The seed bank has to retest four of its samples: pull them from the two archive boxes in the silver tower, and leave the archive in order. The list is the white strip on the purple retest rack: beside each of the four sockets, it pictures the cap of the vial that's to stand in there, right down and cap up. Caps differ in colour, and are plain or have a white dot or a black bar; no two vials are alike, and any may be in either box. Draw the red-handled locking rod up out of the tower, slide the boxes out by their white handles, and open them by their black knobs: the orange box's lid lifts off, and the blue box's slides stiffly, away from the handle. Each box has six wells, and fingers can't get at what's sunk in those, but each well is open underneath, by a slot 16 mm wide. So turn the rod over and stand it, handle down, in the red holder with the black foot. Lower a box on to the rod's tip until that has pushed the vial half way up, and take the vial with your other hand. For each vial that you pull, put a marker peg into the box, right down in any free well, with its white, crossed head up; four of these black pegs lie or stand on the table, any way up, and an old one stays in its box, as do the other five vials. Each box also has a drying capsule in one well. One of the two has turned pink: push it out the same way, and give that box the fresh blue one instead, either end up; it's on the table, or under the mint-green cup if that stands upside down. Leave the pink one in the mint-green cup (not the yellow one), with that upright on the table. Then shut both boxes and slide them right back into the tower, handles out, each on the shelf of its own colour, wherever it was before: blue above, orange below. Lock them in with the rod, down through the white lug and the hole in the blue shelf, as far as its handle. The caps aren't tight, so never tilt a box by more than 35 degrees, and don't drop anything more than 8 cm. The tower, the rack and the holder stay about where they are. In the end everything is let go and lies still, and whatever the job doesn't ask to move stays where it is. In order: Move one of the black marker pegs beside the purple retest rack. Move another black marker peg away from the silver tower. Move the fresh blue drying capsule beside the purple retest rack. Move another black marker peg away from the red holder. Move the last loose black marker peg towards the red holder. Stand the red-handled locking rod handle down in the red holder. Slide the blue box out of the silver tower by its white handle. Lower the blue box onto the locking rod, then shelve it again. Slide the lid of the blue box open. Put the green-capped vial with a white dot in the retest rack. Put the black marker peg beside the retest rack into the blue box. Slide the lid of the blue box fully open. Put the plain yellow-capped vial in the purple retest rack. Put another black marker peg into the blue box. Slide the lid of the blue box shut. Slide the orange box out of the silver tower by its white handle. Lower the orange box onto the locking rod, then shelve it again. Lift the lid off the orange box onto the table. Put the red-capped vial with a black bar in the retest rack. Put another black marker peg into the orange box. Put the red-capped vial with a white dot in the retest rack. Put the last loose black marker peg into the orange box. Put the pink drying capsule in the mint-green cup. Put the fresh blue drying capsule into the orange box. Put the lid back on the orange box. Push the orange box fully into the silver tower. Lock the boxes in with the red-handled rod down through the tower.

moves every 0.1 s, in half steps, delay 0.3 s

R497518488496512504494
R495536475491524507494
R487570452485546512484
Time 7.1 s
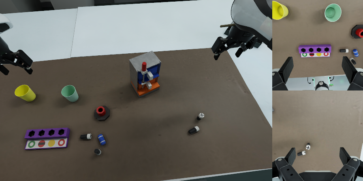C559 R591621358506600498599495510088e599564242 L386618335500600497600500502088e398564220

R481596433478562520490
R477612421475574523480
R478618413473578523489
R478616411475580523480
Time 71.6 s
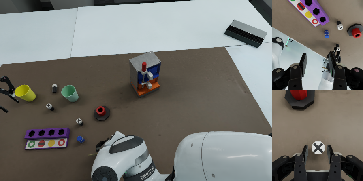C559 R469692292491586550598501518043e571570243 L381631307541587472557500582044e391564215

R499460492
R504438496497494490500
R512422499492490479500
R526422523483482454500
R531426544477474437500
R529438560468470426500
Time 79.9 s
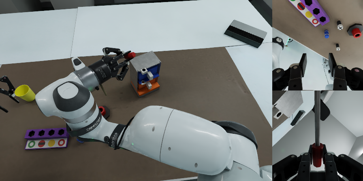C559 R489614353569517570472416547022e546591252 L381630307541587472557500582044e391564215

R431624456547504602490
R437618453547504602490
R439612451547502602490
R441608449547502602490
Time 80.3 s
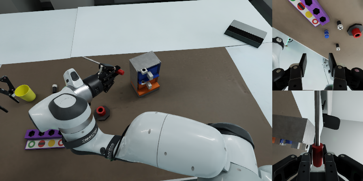C559 R475631349555529578522405521022e546591251 L381630307541587472557500582044e391564215

R441602449549502600490
R437596453553502599490
R435596456555502597490
R430596462555502597490
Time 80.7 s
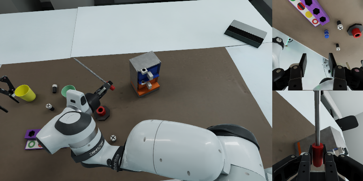C559 R464650342538533587569427498022e546589249 L381630307541586472557500582044e391564215

R423602467557502597490
R434596478546502578490
R447590488532502556490
R466572502518504532490
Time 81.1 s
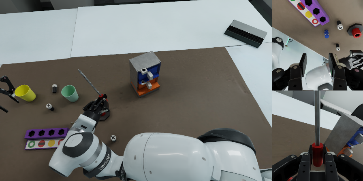C559 R456664334522522595595473484022e543592247 L381630307541586472557500582044e391564215

R477554511512506517490
R480528516509506509490
R482510514507506505490
R483500512506506505490
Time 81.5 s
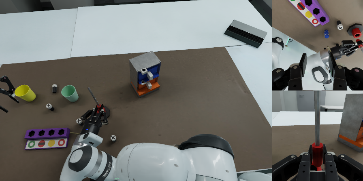C559 R451678331517516597599497484022e538599246 L381630307541586472557500582044e391564215

R485496510506506505490
R485496508506506503490
R487498509506506503490
R487498507506506503490
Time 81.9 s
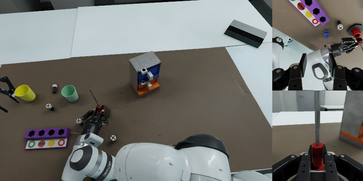C559 R451679332517515597599498483022e536601246 L381630307541586472557500582044e391564215

R487498507504504502490
R489494505
R493492505
R498490504
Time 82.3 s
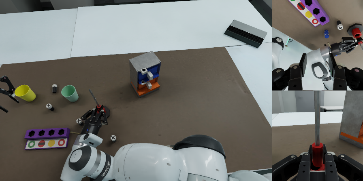C559 R450680332519514597598499481022e535603247 L381630307541586472557500582044e391564215

R500492502
R502496500
R504498498
R504498498
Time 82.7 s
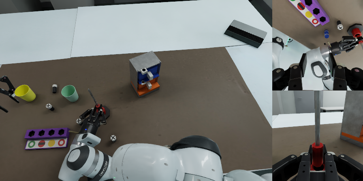C559 R449679333519513597598500481022e534605247 L381630307541586472557500582044e391564215

R504498498
R504498498
R504498498
R504498498
R504498498
R504498498
R504498498
R502496498
R502496498
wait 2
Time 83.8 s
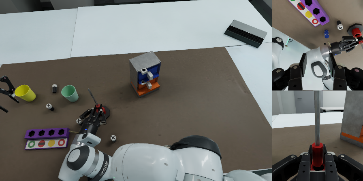C559 R449680333519513597598500481022e534605247 L381630307541586472557500582044e391564215

hold
hold
R498504502
R498504502
